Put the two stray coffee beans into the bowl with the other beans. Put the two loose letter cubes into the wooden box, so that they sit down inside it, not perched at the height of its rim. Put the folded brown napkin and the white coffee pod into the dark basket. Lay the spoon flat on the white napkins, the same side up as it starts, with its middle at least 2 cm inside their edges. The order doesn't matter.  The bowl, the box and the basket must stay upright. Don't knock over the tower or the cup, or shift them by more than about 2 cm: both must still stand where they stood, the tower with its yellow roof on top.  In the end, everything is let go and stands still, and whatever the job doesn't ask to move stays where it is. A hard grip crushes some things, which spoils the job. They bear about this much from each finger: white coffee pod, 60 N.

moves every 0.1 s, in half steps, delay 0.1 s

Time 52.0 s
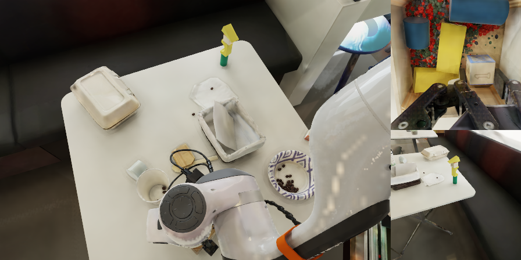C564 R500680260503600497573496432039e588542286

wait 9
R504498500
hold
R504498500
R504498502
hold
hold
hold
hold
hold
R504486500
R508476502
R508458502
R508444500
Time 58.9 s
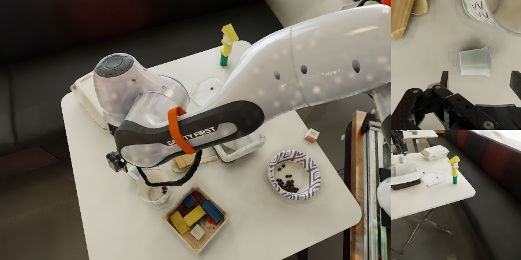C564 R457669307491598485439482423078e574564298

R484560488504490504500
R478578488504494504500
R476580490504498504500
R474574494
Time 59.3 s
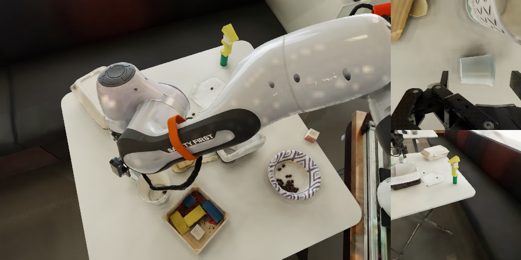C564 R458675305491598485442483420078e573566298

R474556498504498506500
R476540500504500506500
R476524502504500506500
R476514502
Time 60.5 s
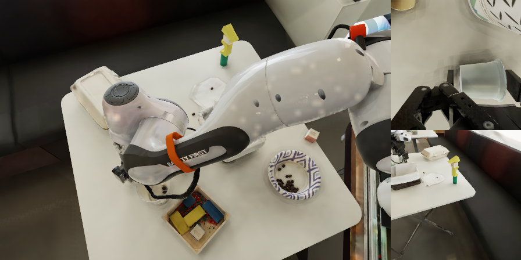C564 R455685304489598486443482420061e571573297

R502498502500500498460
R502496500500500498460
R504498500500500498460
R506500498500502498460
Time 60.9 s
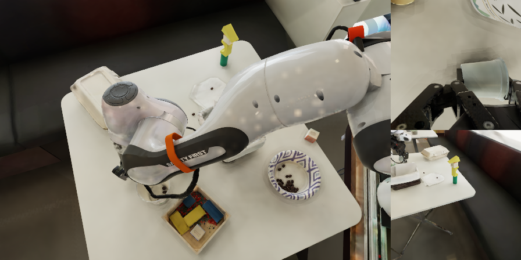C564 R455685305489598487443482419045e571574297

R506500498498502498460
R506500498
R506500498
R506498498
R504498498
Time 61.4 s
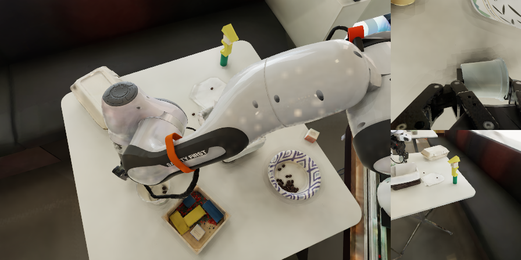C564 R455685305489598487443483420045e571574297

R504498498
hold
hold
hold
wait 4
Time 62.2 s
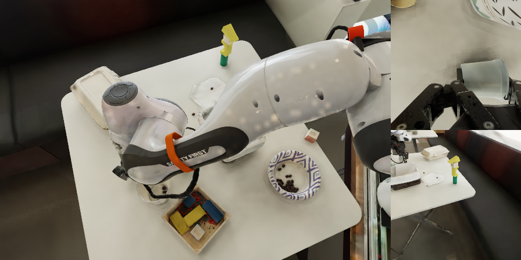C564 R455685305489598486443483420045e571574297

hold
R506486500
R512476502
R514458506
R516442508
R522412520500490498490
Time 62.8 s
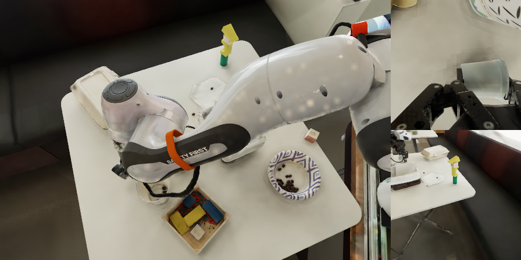C564 R455682305489598486442482420045e571571298

R528388534502482496490
R557376559502470496490
R581372583504460496490
R611390595504452494490
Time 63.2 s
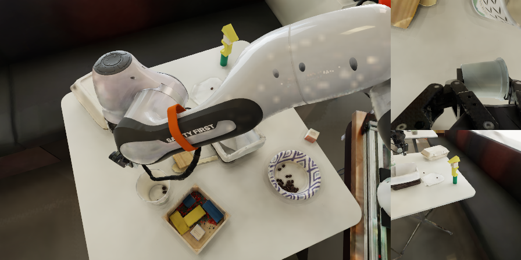C564 R458667311492599485448483416045e576563300

R633408597504448492490
R651430584502444492490
R661446572500440494490
R671460556500440494490
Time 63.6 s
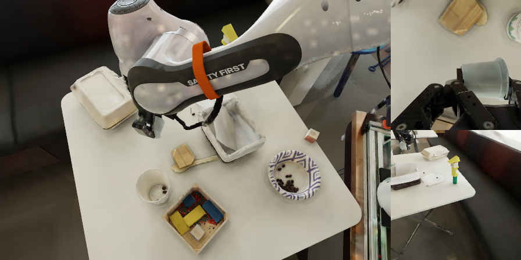C564 R475652326499599485468485406045e586550305

R678466546500440494490
R684474530500440494490
R686480520498442496490
R688496504498446496490
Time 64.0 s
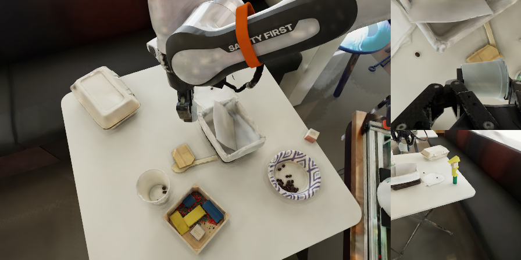C564 R499648335507598483494484402045e598537306

R688512492498448498490
R666548480498456500490
R642578475500464502490
R590610481502476504490
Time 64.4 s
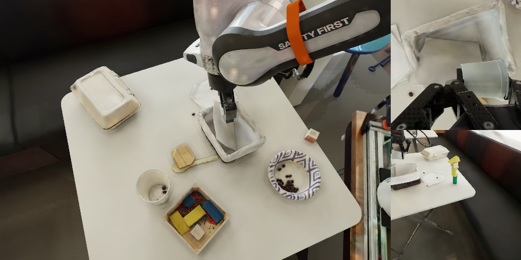C564 R526651334516597482515479403045e609528303

R548628492504484506490
R514618502504488508490
R496602510502492508490
R486580512502492506490
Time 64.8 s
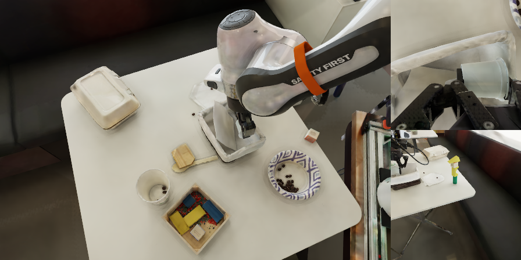C564 R536667330517597483521479404045e610528303

R482564516502494506490
R486546516504494506490
R488536514504494508490
R488524514504494508490
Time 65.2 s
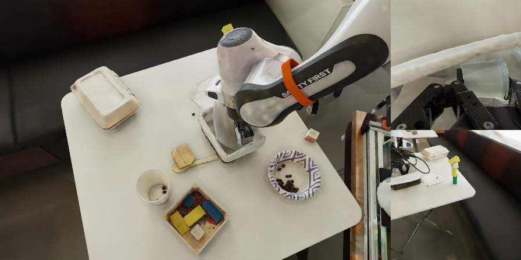C564 R537676329517597482521479405045e606532306

R488516514504494506490
R488510514504494506490
R488508516504494506490
R488508516504494506514
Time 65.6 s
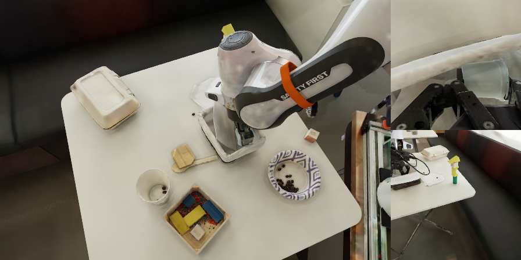C564 R537677329517597482521479405045e605532306

R488508516504494506510
R490508512502494506510
R494508510
R498506506
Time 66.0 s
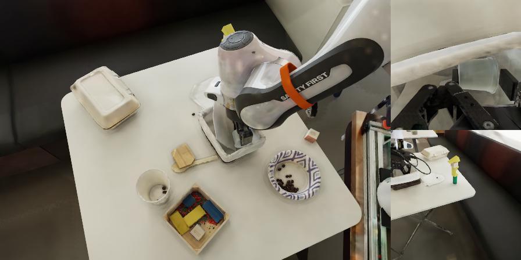C564 R536678331515598484524481405055e605533307

R500504504
hold
hold
hold
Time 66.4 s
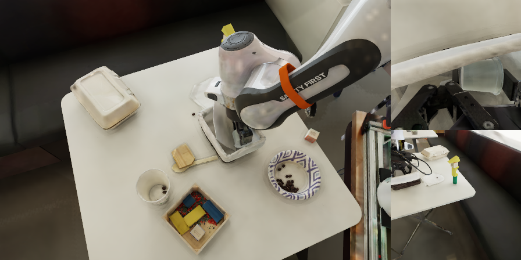C564 R536679331514598484525481405055e604533307

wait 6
R502486498
R506474496
R506454496
R506436496
R510412494
R512398492
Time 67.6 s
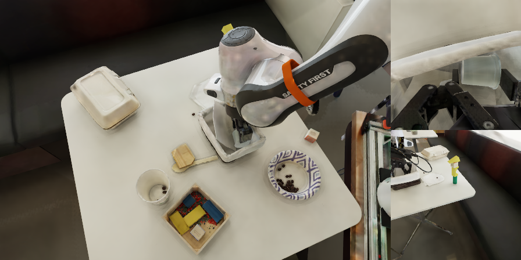C564 R535674332513598485525482405055e606531305

R506386512502510498494
R498382532504518498494
R485406578510534498486
R473432616514546498490
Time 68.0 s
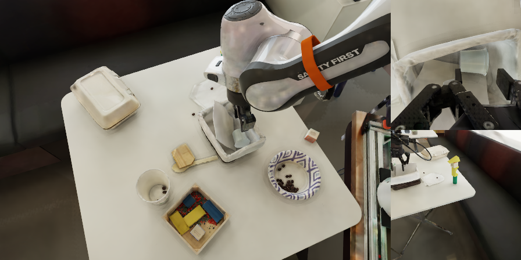C564 R534660336512598487523485404048e612527302

R459474644518556500481
R452508656520562500489
R438542657520564500486
R424566655520564502495
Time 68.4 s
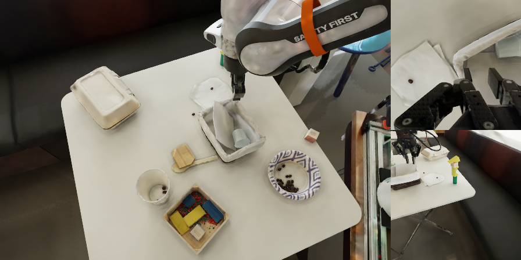C564 R529653356507600494497494400028e612528305

R417590643518560504500
R415606633518556506500
R427614605514546504500
R441616579510536502500
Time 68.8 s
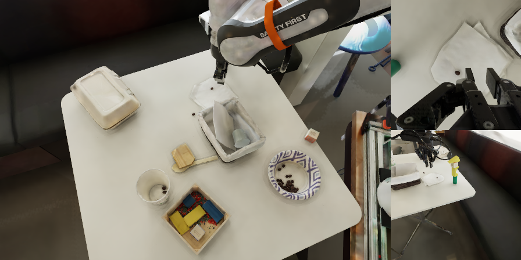C564 R520664376502600502470502405023e602538314

R456598548508524500500
R468580528506514500500
R476554514504510500500
R482534510502508498500
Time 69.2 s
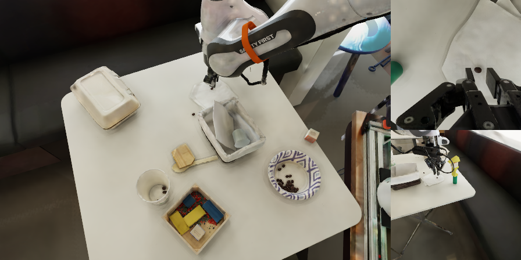C564 R516679383502600504460505408023e594549320

R490516504502506498500
R496506500502506498500
R498504500502506500500
R498502500502506500500
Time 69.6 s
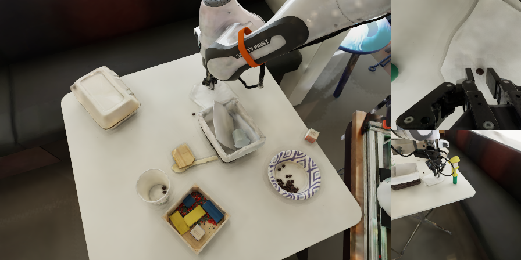C564 R515682384502600504460505408023e592551321

R498502500502506498500
R500504498502506498500
R500504498502506498500
R500504498502506498500
hold
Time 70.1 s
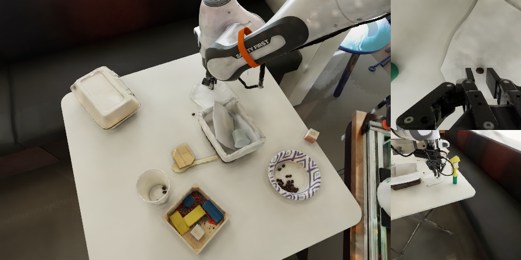C564 R515682384501600505459505409023e592551321

hold
hold
hold
hold
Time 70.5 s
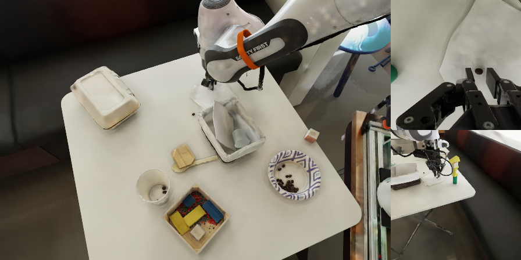C564 R515682383502600505458506410023e592552320

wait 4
R496498500
R494502500
R492506498
R492508498
R492512500
R492512502
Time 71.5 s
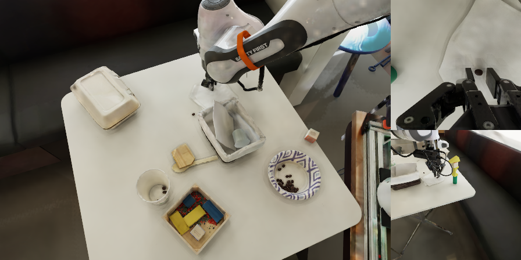C564 R515683383503600505458506410023e591552320

R492512502
R492510502
R494508502
R494508502
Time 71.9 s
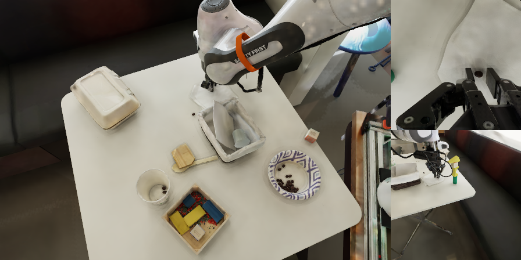C564 R515684383503600505458506409023e591553320

R494508504
R494510504
R494510504
R494510504
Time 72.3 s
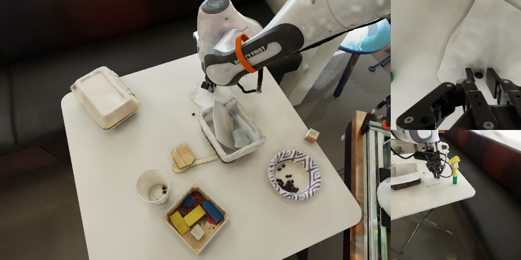C564 R515685383503600505458506409023e591553321

R496510502
R498510500
R500512498
R502512496
R502514496500500502477
R502514496500500502477
R504514496500500502480
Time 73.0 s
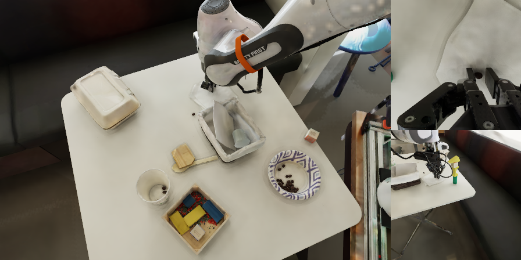C564 R515685383503600506458506409016e591553321

R506514496500502500490
R506514496500502500492
R506514496498500500492
R506514496498500500492
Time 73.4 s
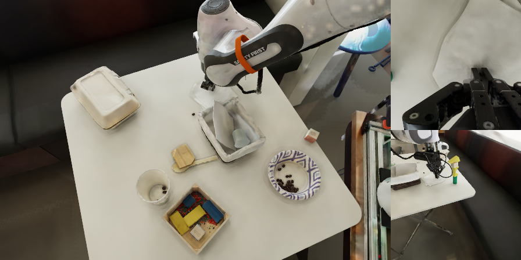C564 R514685383502600506458506410008e591553321

R506514496
R506514496
R506514496
R506514496
R506514496
R506512496
R506512496
R506512496
R500500500500500500492
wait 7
R500490500
R500478498
R502446496
R504414492
R520366474498498498492
R540328454496496496492
R571324421494496494492
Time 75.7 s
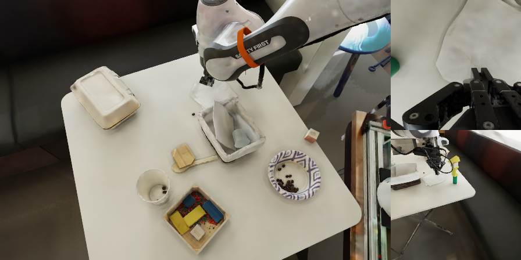C564 R513677384501600507458506410008e593549318

R599334395492494494492
R621372371492494494492
R635404357492492494492
R638438347492492494492
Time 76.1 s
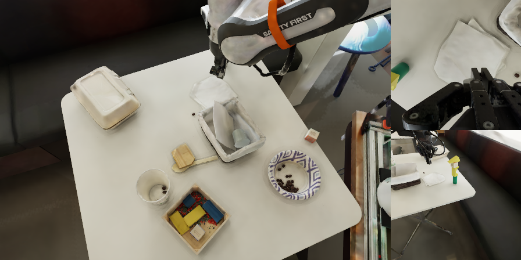C564 R522656373503600504459505409008e605534309

R638456343492492494492
R632472343492492496492
R628480345494492498492
R620490347496494500492
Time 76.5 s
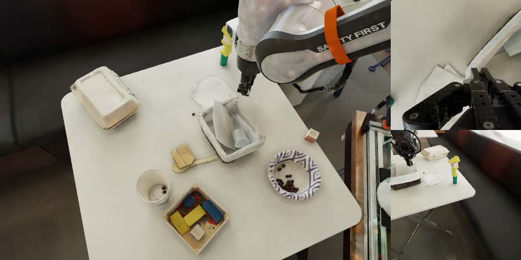C564 R540652352507600500463502407008e620523298

R616496347496494502492
R610508347496494502492
R606516349496496504492
R599532351494496504492
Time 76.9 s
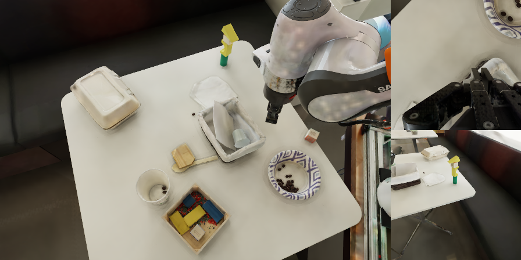C564 R555654331509600498467501406008e633518289

R595548351494498504492
R581570367494498504492
R569588381496500504492
R549594414
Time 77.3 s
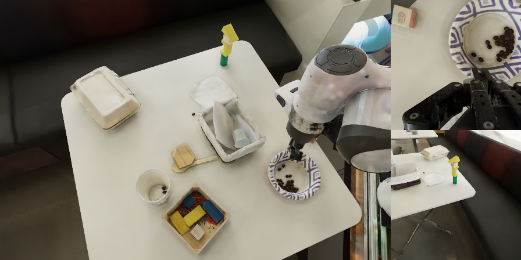C564 R568664310509599497470500405008e640517284

R531598440496502502492
R514582466
R504568482
R496550490
